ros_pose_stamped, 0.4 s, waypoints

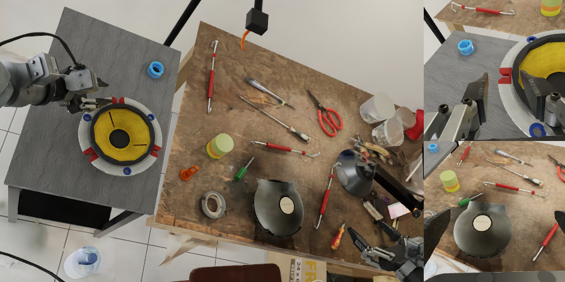R 301 -458 275, 75 29 -59, 36 -93 -1, 100. L 495 155 142, 45 -69 -57, -88 -47 -12, 33. Camera 82 235 926, 40 -37 -84, 11 -89 44
right_pose: {position: {x: 0.3009, y: -0.4581, z: 0.2752}, orientation: {x: -0.877, y: -0.161, z: -0.444, w: 0.086}}
right_gripper: {position: 0.1004}
left_pose: {position: {x: 0.4951, y: 0.1548, z: 0.1416}, orientation: {x: 0.744, y: -0.480, z: 0.424, w: 0.190}}
left_gripper: {position: 0.0332}

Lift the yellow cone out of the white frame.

left_pose: {position: {x: 0.4100, y: 0.1317, z: 0.1447}, orientation: {x: 0.652, y: -0.659, z: 0.284, w: 0.244}}
left_gripper: {position: 0.0316}
